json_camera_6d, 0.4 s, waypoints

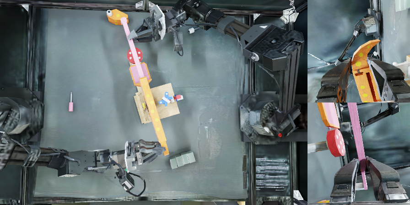R -71 -203 688, -83 54 -10, -1 -19 -98, 13. L 24 138 663, 99 -14 7, -10 -15 98, 32. Camera 846, 6 -5 -100
{"right": {"position": [-0.071, -0.203, 0.688], "rotation": [0.551, 0.818, -0.166, -0.010, -0.192, -0.981], "gripper": 0.013}, "left": {"position": [0.024, 0.138, 0.663], "rotation": [0.125, 0.978, 0.165, -0.095, -0.153, 0.984], "gripper": 0.032}}

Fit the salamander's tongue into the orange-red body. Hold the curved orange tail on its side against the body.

{"right": {"position": [-0.068, -0.195, 0.687], "rotation": [0.547, 0.821, -0.161, 0.000, -0.193, -0.981], "gripper": 0.000}, "left": {"position": [0.024, 0.138, 0.663], "rotation": [0.126, 0.978, 0.163, -0.096, -0.152, 0.984], "gripper": 0.000}}
